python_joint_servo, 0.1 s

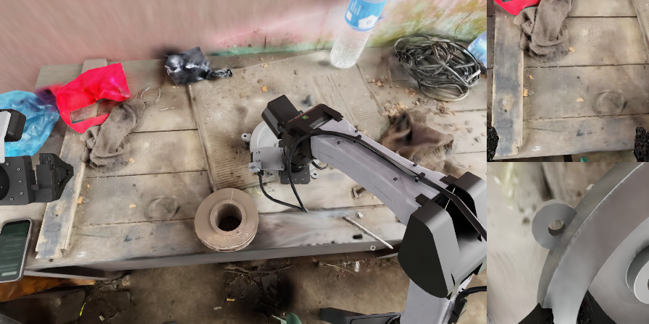R joints 29 120 96 -62 3 -57, 370 -117 52, 9 -2 -100, 99 -8 9, 14. L joints 9 78 92 -74 9 10, 308 336 282, 51 -7 -86, -6 -100 4, 94. Camera 109 17 704, 42 -3 -91, -7 -100 0
right.servo_j([0.499, 2.103, 1.674, -1.075, 0.060, -1.003])
right.gripper.move(0.014)
left.servo_j([0.163, 1.356, 1.609, -1.292, 0.159, 0.170])
left.gripper.move(0.094)

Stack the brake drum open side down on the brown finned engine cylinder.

right.servo_j([0.501, 1.964, 1.692, -1.025, 0.095, -0.999])
right.gripper.move(0.000)
left.servo_j([0.150, 1.364, 1.587, -1.199, 0.215, 0.182])
